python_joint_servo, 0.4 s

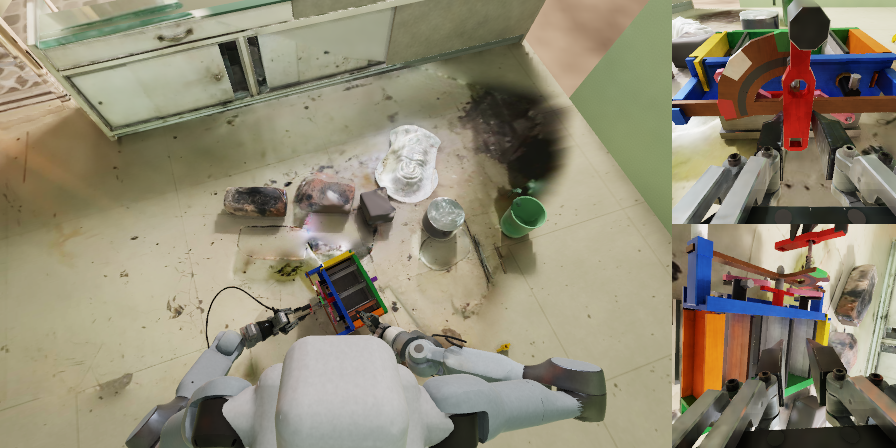R joints -45 20 -54 127 -45 -25 -7, 274 -83 246, 53 53 -66, 50 43 75, 19. L joints 78 -51 -2 -78 -19 -31 37, 305 94 148, 44 -86 -26, -89 -45 -1, 22. Camera 46 15 1509, 41 -2 -91, 0 -100 2
right.servo_j([-0.783, 0.350, -0.939, 2.214, -0.788, -0.428, -0.123])
right.gripper.move(0.019)
left.servo_j([1.366, -0.885, -0.042, -1.358, -0.340, -0.543, 0.653])
left.gripper.move(0.022)

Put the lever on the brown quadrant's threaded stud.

right.gripper.move(0.020)
left.servo_j([1.362, -0.919, -0.064, -1.361, -0.313, -0.519, 0.662])
left.gripper.move(0.009)
